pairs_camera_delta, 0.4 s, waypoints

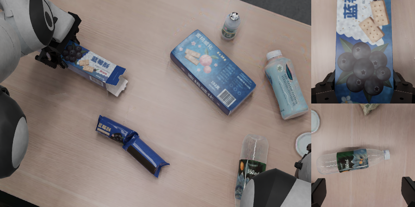R 265 157 940, -1 27 96, -33 91 -26, 85. L -218 -125 1259, 26 38 89, -47 85 -23, 50. Camera 1252, 0 -25 -97

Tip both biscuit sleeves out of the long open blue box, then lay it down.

L: position x=+4 y=-1 z=+22 rotation rx=-1.2 ry=+1.4 rz=-0.2 grip=-40
